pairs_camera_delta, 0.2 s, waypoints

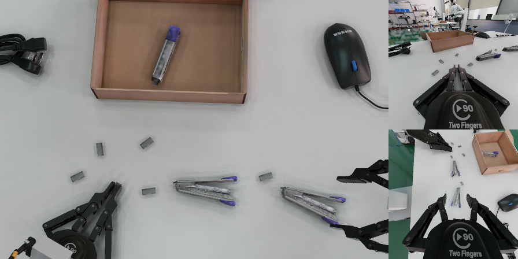R 198 100 736, -65 5 76, 21 -95 24, 60. L -124 94 839, 47 -76 46, 88 47 -13, 8. Camera 847, -1 -25 -97

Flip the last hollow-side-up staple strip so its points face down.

R: position x=+0 y=+0 z=+0 rotation rx=+0.0 ry=+0.1 rz=-0.1 | L: position x=+0 y=-5 z=-14 rotation rx=-0.2 ry=+0.1 rz=+0.2 grip=-5
